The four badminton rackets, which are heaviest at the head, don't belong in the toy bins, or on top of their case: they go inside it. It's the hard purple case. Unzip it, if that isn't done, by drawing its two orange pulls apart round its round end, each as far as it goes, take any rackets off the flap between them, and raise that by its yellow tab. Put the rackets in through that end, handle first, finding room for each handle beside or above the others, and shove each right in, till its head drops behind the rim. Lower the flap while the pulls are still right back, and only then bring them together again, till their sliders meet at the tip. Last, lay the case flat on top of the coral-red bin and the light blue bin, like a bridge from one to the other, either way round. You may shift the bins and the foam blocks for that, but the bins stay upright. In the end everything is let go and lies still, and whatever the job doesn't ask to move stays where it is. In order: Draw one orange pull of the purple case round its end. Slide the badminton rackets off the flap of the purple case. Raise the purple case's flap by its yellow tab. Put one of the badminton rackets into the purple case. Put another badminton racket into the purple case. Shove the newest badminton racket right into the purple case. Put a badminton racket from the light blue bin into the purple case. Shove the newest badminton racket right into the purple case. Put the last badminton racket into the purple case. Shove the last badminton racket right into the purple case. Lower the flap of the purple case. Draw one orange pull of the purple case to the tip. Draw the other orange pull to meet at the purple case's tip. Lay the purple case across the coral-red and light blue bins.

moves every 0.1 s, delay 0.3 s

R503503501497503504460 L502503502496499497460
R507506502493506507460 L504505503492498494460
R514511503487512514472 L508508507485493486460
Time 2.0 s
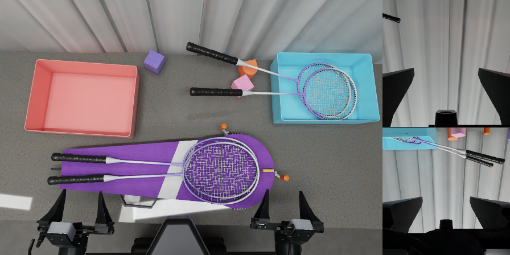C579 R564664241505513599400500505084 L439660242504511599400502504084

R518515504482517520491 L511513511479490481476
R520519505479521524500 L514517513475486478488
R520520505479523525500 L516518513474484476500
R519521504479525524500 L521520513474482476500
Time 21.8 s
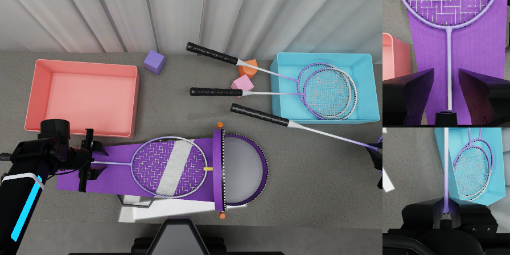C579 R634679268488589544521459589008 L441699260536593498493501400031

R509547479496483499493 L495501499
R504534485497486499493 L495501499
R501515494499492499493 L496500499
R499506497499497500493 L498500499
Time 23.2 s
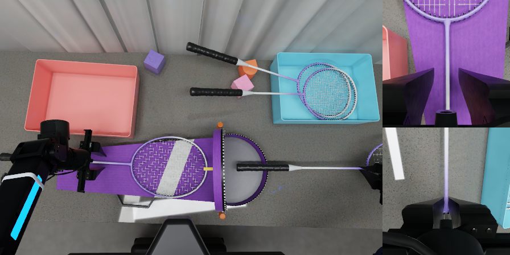C579 R644704256480593532496467594008 L440700260533594498494500400031

hold
R495501501 L501503500
R492502501501500499493 L502505500
R483503501501500496493 L505513500
R479502502501500494493 L507520501
R475504503501500495493 L508523501
R473506502500500497493 L508522502
R471508501500500499493 L506514502501500500468
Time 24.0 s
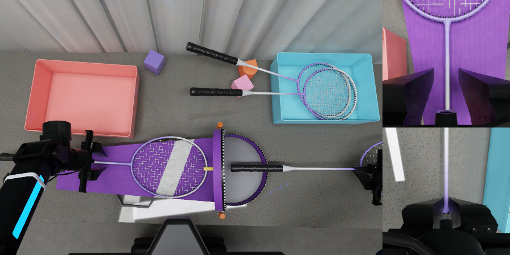C579 R637706256481593532495467594008 L441703259533594497494499400031

R470508502500501500493 L503507501501501500468
R469508502501501500493 L501502501501501499482
R468507501501501500493 L501502501501501499493
R466505502501500500493 L501502501501501499493
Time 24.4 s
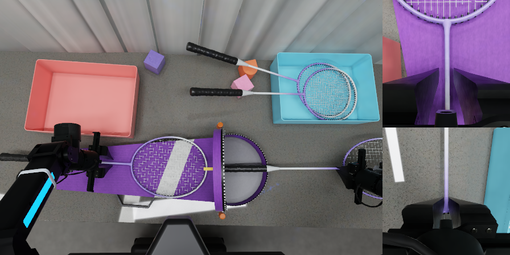C579 R624709256480593532495467594008 L443708259533594498494500400007

R463504503501500500493 L501502501501501500493
R460503503501499500493 L498496500
R458503502 L495490501
R455502502501499499493 L490480500
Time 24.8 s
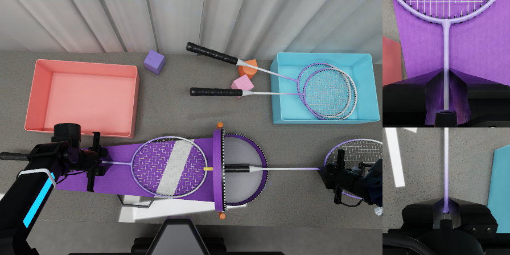C579 R609712256478592531495467594008 L443708259533594498494500400007

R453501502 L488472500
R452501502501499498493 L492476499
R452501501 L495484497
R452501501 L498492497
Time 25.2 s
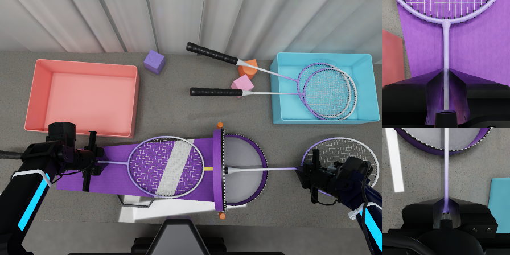C579 R589713256475592531492466594008 L439703260533594499494501400000

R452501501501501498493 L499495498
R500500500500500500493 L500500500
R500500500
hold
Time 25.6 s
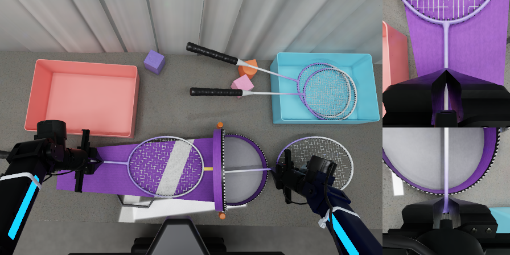C579 R568713255475592530489466594008 L438700260533594498493501400000

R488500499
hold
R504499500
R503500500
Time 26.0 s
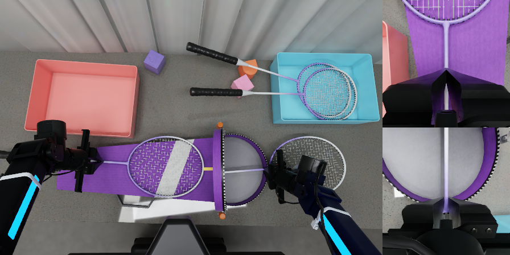C579 R568714255473592529489467594008 L438700260533594498493501400000

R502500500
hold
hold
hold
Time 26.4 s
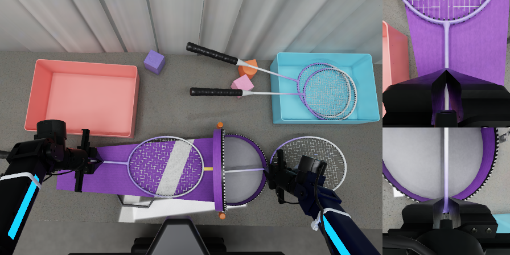C579 R568713255474592530490466594008 L438700260533594498493501400000

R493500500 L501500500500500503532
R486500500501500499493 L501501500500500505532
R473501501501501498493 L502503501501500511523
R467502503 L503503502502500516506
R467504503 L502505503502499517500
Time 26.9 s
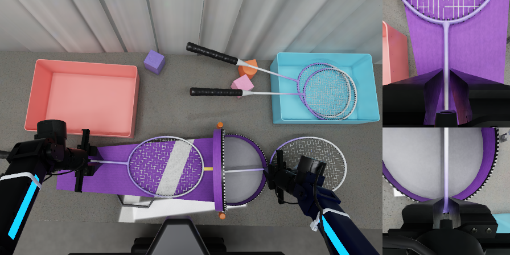C579 R566714255475592530489466594008 L438700260531595498493500400026

R470505502 L501508503502499516500
R471506501501502501493 L499514503501498511500
R471507500 L499518503501498506500
R471507500 L499518502501498502500
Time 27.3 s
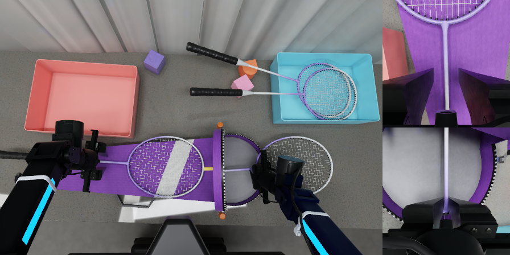C579 R554715255477592531489466593008 L440703260513599498491499400031

R471507501500502501493 L500516501
R476506501 L499509502501499501469
R482505500 L499503502501500501469
R491503500499501500521 L500500502501500501482
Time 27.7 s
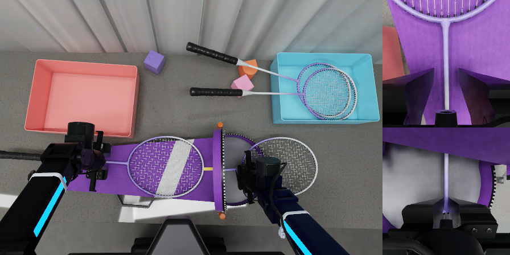C579 R544717255476592532490465593008 L440708260510600498492499400031

R497502500499500500521 L500500502501500501493
R500502500500500499515 L499500502501500501493
R500502499 L499500501501500501493
R500502499 L499499501
